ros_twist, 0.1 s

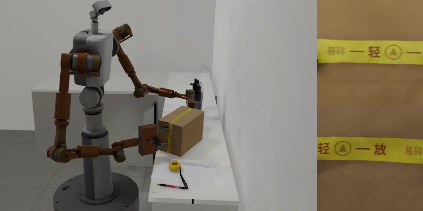R 453 -166 120, 86 52 -1, -2 1 -100, 84. L 589 87 121, 4 -100 -2, 2 -2 100, 84. Base. Head -10 50. Camera 576 -1907 934, -9 94 -34, 100 9 0

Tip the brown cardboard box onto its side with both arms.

right_twist: {linear: {x: 0.035, y: -0.008, z: 0.013}, angular: {x: 0.11, y: 0.17, z: 0.06}}
right_gripper: {position: 0.084}
left_twist: {linear: {x: 0.009, y: 0.009, z: 0.019}, angular: {x: 0.11, y: 0.16, z: 0.08}}
left_gripper: {position: 0.084}
cmd_vel: {linear: {x: 0.000, y: 0.000}, angular: {z: 0.00}}
head: {pan: 0.00, tilt: 0.00}
